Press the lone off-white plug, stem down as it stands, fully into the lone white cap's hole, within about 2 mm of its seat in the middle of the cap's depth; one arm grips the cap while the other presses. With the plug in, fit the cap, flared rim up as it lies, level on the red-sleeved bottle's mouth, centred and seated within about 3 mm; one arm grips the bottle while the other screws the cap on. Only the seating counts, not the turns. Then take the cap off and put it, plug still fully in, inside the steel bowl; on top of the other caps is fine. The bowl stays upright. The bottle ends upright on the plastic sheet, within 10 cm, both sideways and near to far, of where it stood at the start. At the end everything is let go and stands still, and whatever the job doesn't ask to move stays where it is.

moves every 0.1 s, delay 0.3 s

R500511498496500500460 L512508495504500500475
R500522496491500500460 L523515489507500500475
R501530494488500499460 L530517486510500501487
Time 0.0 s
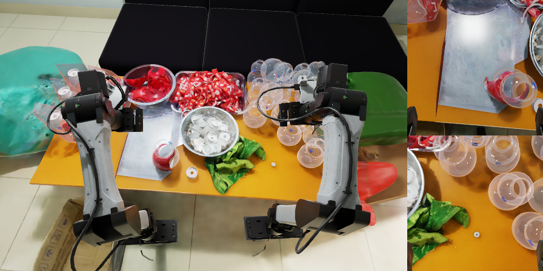C560 R576651355497589546600500506098 L441652348500589546600499503098

R501533494487500499479 L530509488515498501500
R500534493486500499487 L528508493518496501500
R500532493486499499500 L526510496517495501500
R500532493486499499500 L525511497517494500500
R500533492486499499500 L525510498517493500500
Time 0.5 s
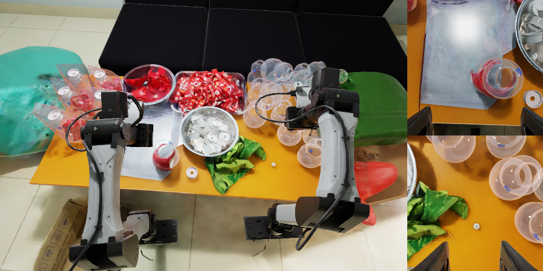C560 R577660354497593536600501505040 L453661341503587550600498498074

R499532491486499499500 L523510498517492499500
R500532492486499499500 L522511498518491499500
R500532492486499499500 L520513499519489498500
R500532492486500499500 L519513500518489498500
R499533491486499499500 L516515501518488497500
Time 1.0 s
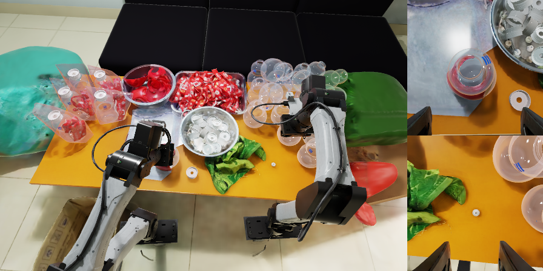C560 R577672352498598519600501506039 L468671335503579561600501493074

R499533491485499499500 L515516503518488496500
R500532490485500499500 L514518502518489496500
R500532489485500499500 L513519503518490495500
R500532489485500499500 L512520504518490494500
R499530489485500499500 L511521504517490494500
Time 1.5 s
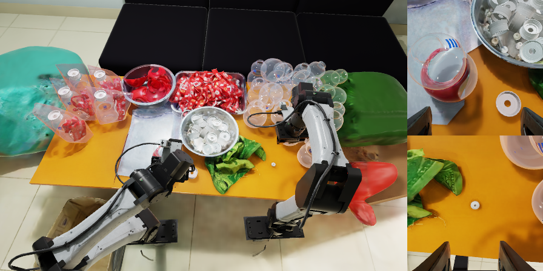C560 R577685350499600502600501507039 L478684330502570571600505493074

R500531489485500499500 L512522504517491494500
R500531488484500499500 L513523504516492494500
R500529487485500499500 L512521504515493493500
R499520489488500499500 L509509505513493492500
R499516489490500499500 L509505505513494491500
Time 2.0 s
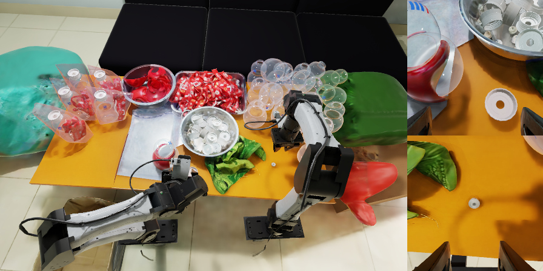C560 R578699348500599484600501507039 L485700327499559581600507496074

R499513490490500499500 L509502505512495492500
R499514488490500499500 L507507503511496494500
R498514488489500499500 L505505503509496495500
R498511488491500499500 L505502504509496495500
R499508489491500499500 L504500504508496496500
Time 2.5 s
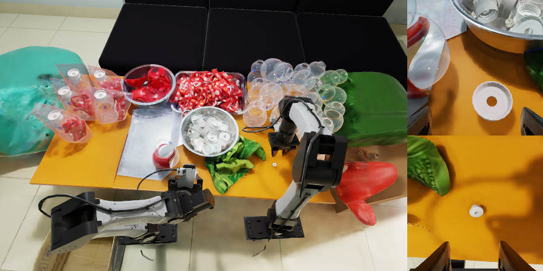C560 R578706348501597476600501507039 L488708327498553585600506498074

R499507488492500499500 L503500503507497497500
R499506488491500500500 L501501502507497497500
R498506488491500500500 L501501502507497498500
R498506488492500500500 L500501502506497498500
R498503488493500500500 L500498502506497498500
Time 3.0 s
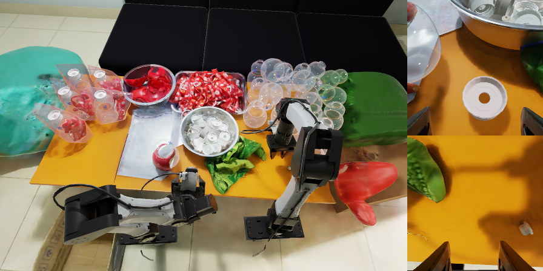C560 R578710347502596471600500507039 L490712327499549587600503500074

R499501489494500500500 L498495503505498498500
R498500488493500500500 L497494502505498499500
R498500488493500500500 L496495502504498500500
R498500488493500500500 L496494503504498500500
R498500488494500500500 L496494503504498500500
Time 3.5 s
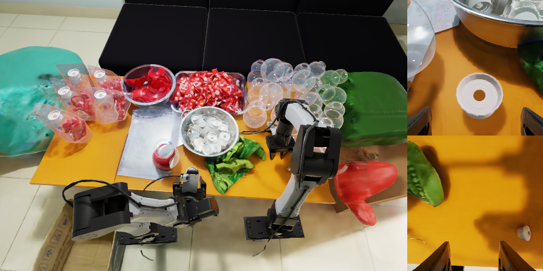C560 R578712347502595469600500507039 L491714327499547588600502500074

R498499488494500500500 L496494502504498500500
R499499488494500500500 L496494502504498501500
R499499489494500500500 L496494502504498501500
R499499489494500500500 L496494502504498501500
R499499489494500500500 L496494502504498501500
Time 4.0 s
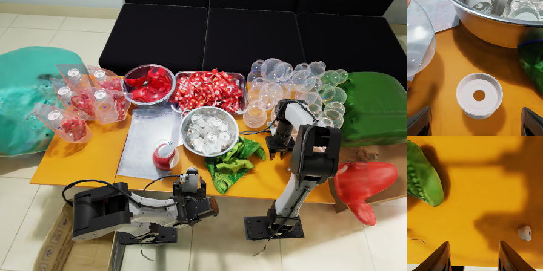C560 R578712347502595469600500507039 L491714327499547589600501500074

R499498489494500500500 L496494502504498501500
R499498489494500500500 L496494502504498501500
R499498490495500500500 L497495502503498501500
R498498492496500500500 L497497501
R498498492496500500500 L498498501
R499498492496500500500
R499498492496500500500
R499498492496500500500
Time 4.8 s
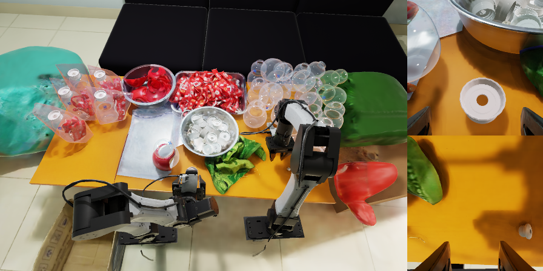C560 R578712346502594467600500507039 L490713327498544590600501502074

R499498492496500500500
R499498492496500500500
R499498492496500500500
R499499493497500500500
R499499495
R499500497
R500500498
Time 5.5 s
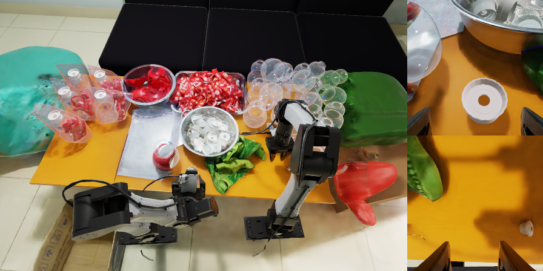C560 R578712345502594465600500507039 L490713327497544590600502502074

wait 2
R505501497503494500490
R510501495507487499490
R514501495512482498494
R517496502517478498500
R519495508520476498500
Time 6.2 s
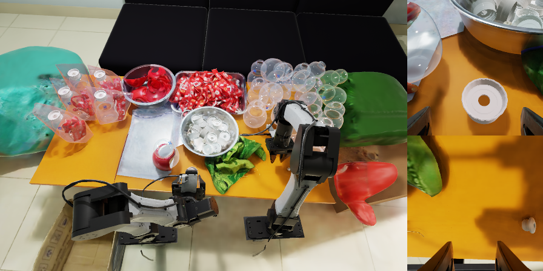C560 R578713343503593463600500509032 L490713327497544590600502502074

R520497510520476498500
R520499509520475498500
R520499510520475497500
R515497513516481498500
R514496515515482497500
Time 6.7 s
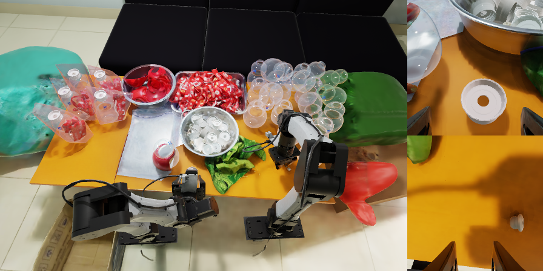C560 R582714338511597477595497532029 L490712327497544590600502502074

R513496515515483498500
R513497510514483498500
R511495512513487498500
R510495514513487498500
R510496513513486498500
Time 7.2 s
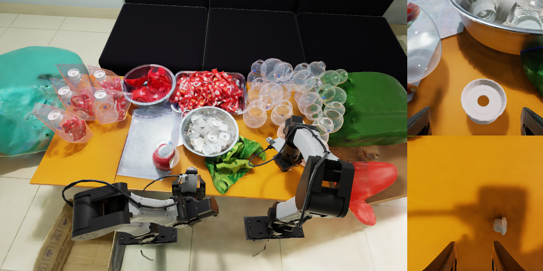C560 R587714336515599492586491551029 L490712327497544590600502502074

R509495511512489499500
R508494512511490499500
R506494514511491499500
R504495513510493499500
R503495512509495500500
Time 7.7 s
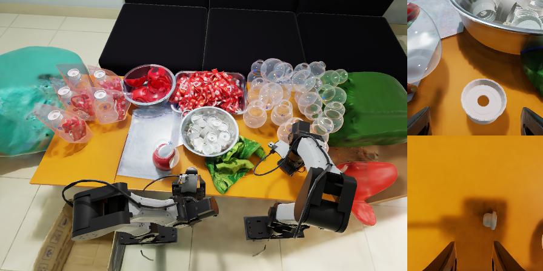C560 R590715335517599501578486560029 L490712327497544590600502502074

R502494513508496500500
R502494513508497500500
R502494512507498500500
R502494512507498500500
R502494511507499500500
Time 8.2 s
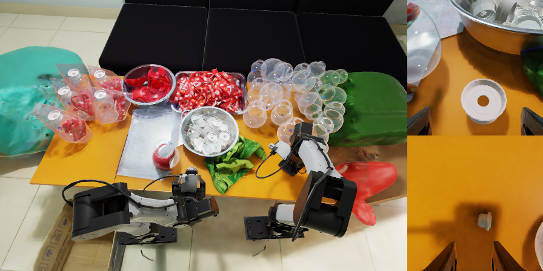C560 R591715336517598505575484564029 L490712327497544590600502502074

R502494511507499500500
R502494511507499500500
R502494511507499500500
R502494511507499500500
R501495510507499500500
R501497508505499500500
R500499505
R500500502
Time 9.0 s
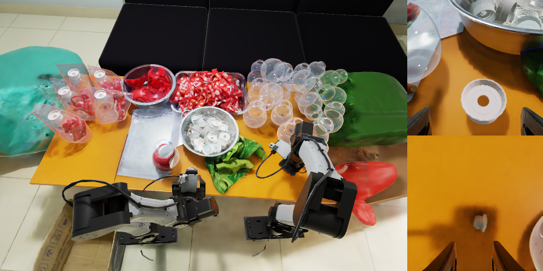C560 R591714338517598509574481564029 L490712327497544590600502502074

hold
hold
R501506502
R503511502
R503513502
R503514502
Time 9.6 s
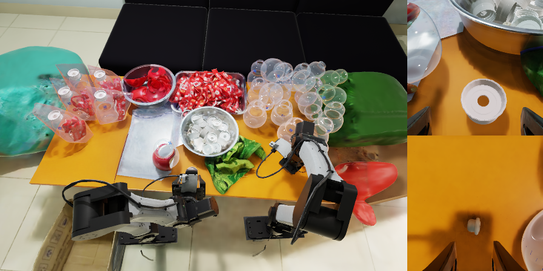C560 R591713339517598511574480564029 L490712327497544590600502502074

R502513504
R502513504
R502510503
R502510502
R501509501
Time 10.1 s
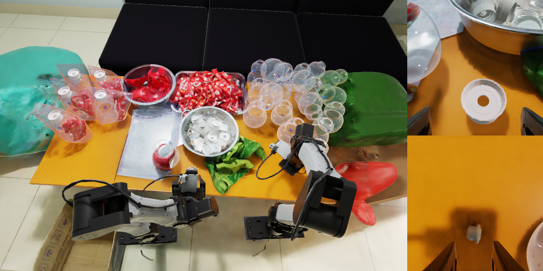C560 R592717339517598512574480564029 L490712327497544590600502502074

R500509501
R500508500
R500507500
R500506500
R500505500
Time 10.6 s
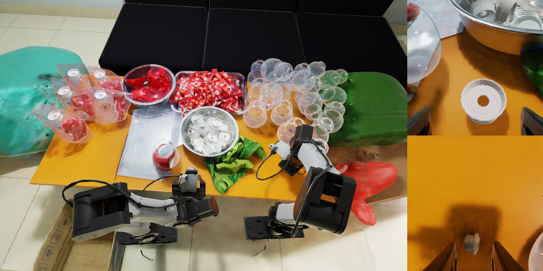C560 R593719340517598512574479564029 L490712327497544590600502502074

R500504499
R500504499
R500504499
R499504499
R499504499
R499504499
R499504499
R499504499
R499503499
R500502499
hold
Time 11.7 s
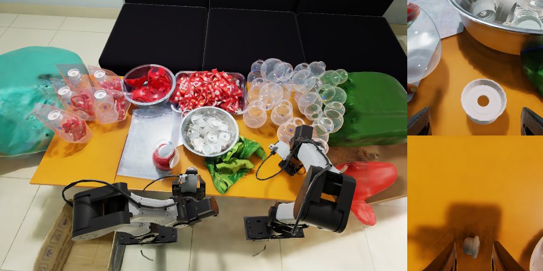C560 R593720340517598512574479564029 L490712327497544590600502502074

hold
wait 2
R499502499499500500494
R499503499499500500494
R499502499500500500489
R500501500500500500489
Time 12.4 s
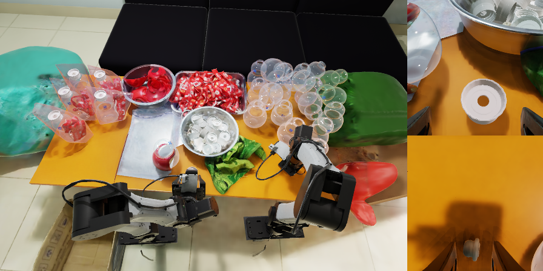C560 R593721340517598512574479564028 L490712327497544590600502502074

R500500501500500500489
R500499501501500500492
R500499501500500500494
R500499501500500500494
R500499501500500500495
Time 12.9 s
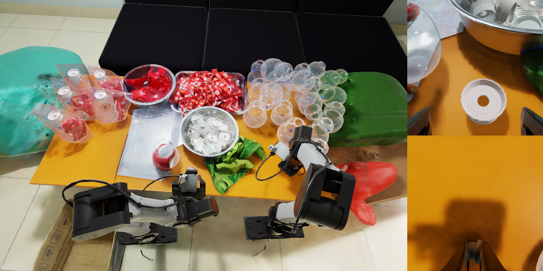C560 R593721339517598511574480564011 L490712327497544590600502502074

R500499501500500500495
R497493500501504500504
R494486500502509500500
R489481499504517500500
R486476499506523499500
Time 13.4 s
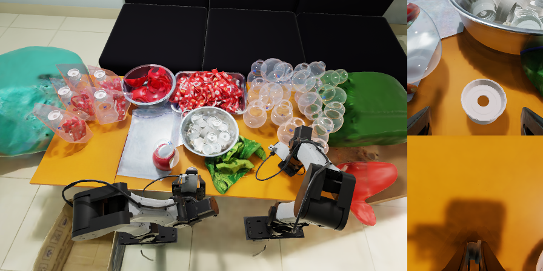C560 R593721339517598511574480564011 L490712327497544590600502502074

R489478500507527498500
R494482500507530498500
R497487499507532498500
R497488500507532498500
R496488501508532497500
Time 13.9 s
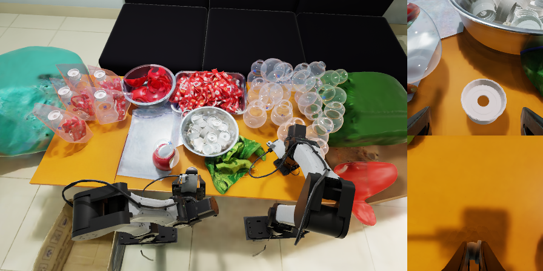C560 R587718338517598512585479549011 L490712327497544590600502502074

R496489501508532497500
R497489502509532497500
R497489502509533497500
R498490502509533497500
R498490503509532497500
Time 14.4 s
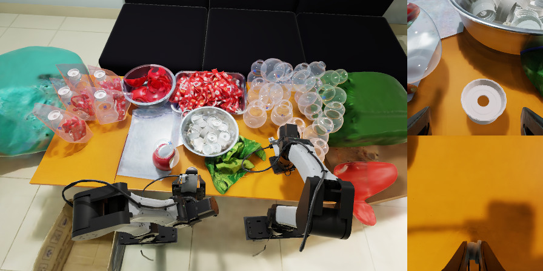C560 R583717337521597509596478514011 L490712327497544590600502502074

R499490504509532496500
R499491505509532496500
R500493504509532496500
R500494504508532496500
R501494504508532496500
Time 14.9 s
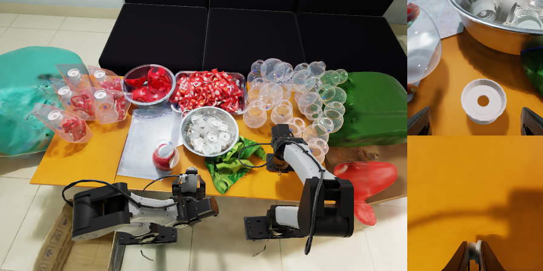C560 R580716337525597508595477478011 L490712327497544590600502502074

R501494505509532496500
R502495506509532496500
R503495506509532496500
R503495506508531496500
R503495506508531495500
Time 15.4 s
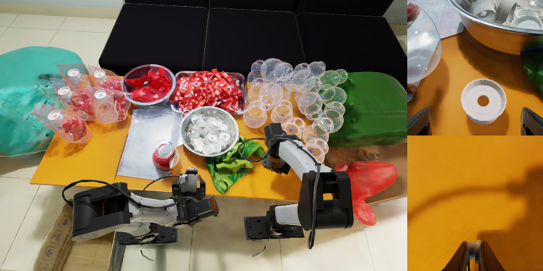C560 R578717337528596504581479445011 L490712327497544590600502502074

R503495505508527495500
R504495504507524495500
R505494503505517495500
R505493504504511495500
R505493504503506495500
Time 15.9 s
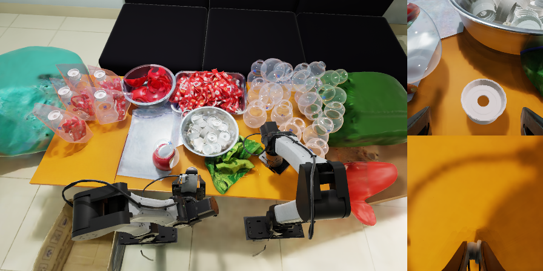C560 R577718338529596501561483423011 L490712327497544590600502502074

R505492503502503495500
R505492503502502495500
R505492503502502495500
R505492503501501495500
R505492503501501495500
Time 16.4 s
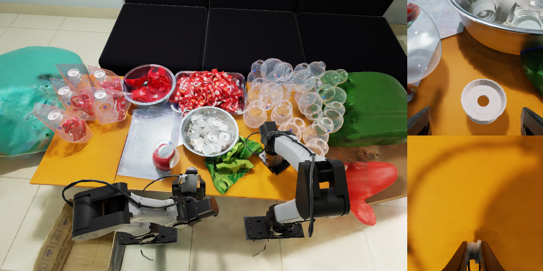C560 R577719338529596500552485416011 L490712327497544590600502502074

R505492503501501495500
R505493503501501495500
R506493503501501495500
R506493503501501495500
R506493503501501495500
R506493503501501495500
R505493503501501495500
R505493503501501496500
R503496501
R502497500
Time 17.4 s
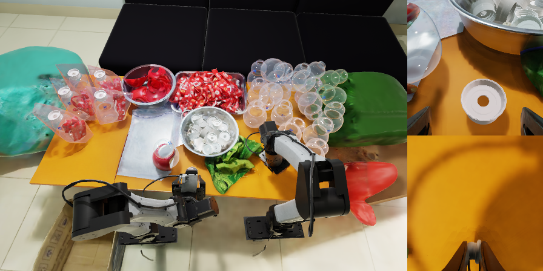C560 R578718338530595500551484416011 L490712327497544590600502502074

R502498500
R502498500
R502498500
R502498500
R502498500
R501498500
R501498501
hold
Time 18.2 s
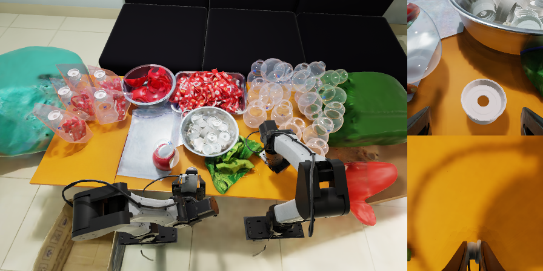C560 R578717339532595501551484415011 L490712327497544590600502502074

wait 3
R500504500
R500509500
R499511500
R500512500
R500511498
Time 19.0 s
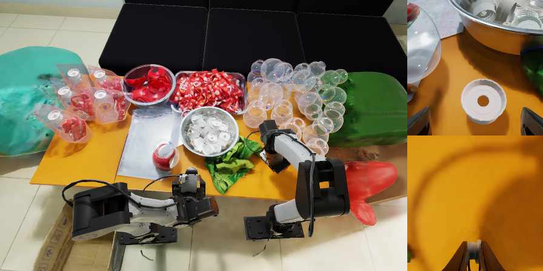C560 R579717339533594501550483415011 L490712327497544590600502502074

R500510497
R500508497500500500518
R500507497500500500518
R500506497500500500512
R500506496
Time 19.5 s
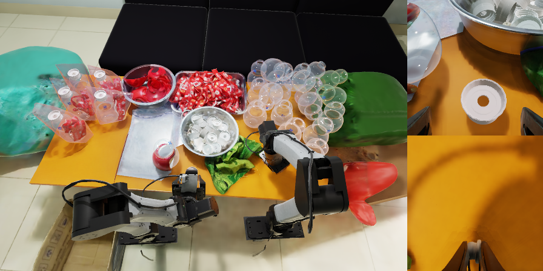C560 R579719339533594501550484415013 L490712327497544590600502502074

R500506496
R500506496
R500499496501495500500
R500492497503491500500
R500484498506484500508
R500477500508478500508
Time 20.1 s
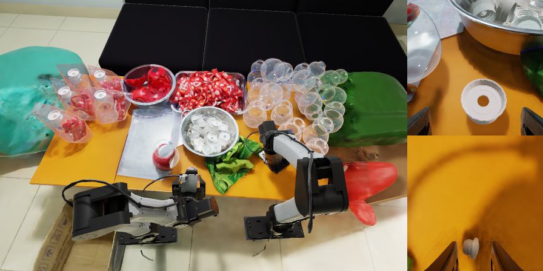C560 R579719339533594501550484415028 L490712327497544590600502502074

R500484499508474500505
R500492500507472500500
R499499500507472500500
R498500503508471501500
R497499507510471502500
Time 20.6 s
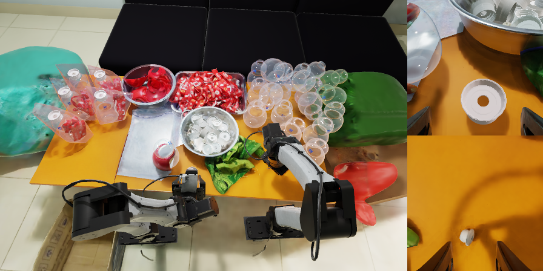C560 R579713338531593518568491427035 L490712327497544590600502502074

R496498509511470502500
R494498510511469502500
R493498510512468502500
R492497511512468502500
R491497511513467502500
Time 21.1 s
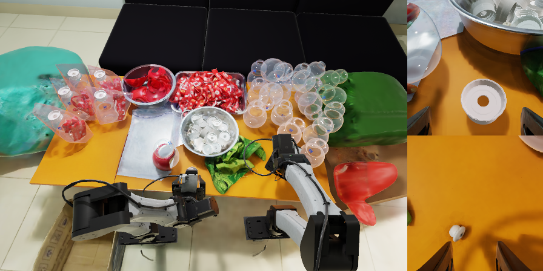C560 R580713336525592531584496446035 L490712327497544590600502502074

R490496512513467502500
R490496511514466501500
R489495512515465501500
R488494512516465501500
R487493512516464501500
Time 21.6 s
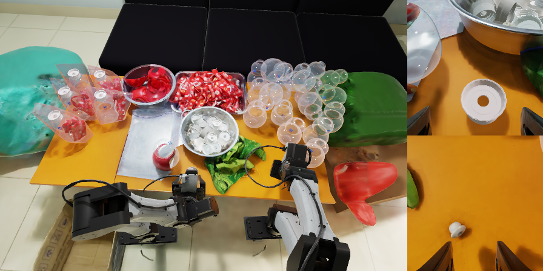C560 R581714336511589545596501473035 L490712327497544590600502502074

R487492512517464501500
R487492511517464501500
R487492510518464501500
R486492509519464501500
R487489510520464500500
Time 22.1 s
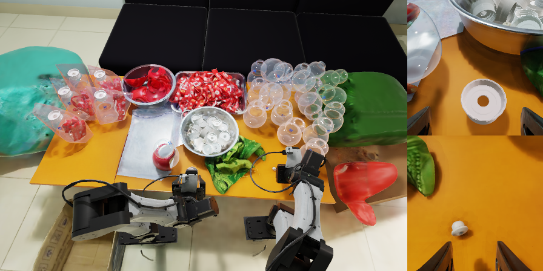C560 R582714336492583555600505507035 L490712327497544590600502502074

R489485511520467499500
R491483512520471499500
R492482511517479499500
R492484509514486500500
R492486508512491501500
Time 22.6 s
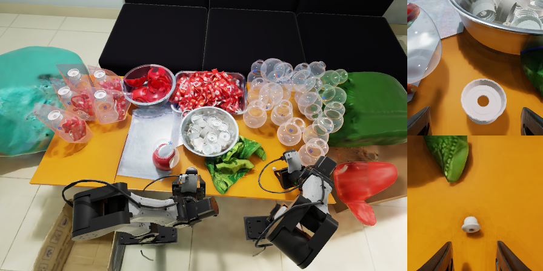C560 R581717336471577556592506540035 L490712327497544590600502502074

R494487507510494501500
R496488507509495502500
R496488507508496502500
R496488507508497502500
R496489507507497502500
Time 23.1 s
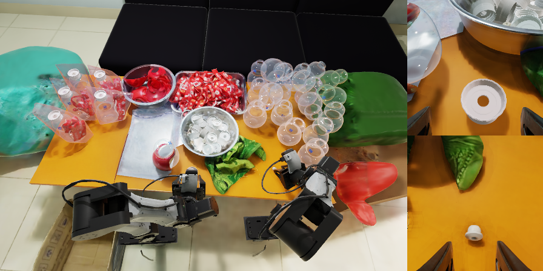C560 R580716337466575557587502548035 L490712327497544590600502502074

R496489507507497502500
R497489507507497502500
R497488507507497502500
R497489507507497502500
R496489507507497502500
R496489506507497502500
R496489506507497502500
R496489506507497502500
R496489507507497502500
R496489507507497502500
R497490506507498502500
R497490506507498502500
R498490506506498502500
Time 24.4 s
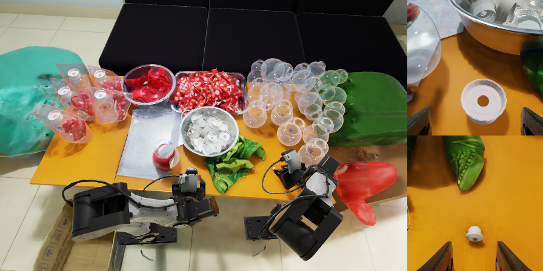C560 R579715337466574558587502549035 L490712327497544590600502502074

R498491506506498501500
R498491505506498501500
R498491505506498501500
R498491505506498501500
R498498506506501501500 L502506505
R497503506506504501500 L503510510
R497507505505505502500 L503512511
R496510504503506502500 L502513510
